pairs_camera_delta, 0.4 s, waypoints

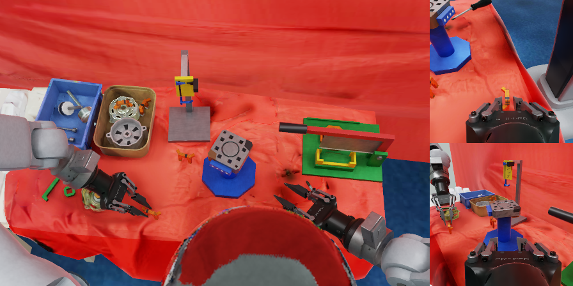R 150 107 1051, -70 -40 59, 67 -66 34, 35. L -161 161 1123, 64 52 56, -31 85 -44, 21. Camera 1107, 0 -46 -89

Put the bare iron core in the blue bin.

R: position x=+0 y=+1 z=+0 grip=-1 | L: position x=-8 y=-8 z=-11 rotation rx=+0.1 ry=-0.4 rz=-0.5 grip=+2
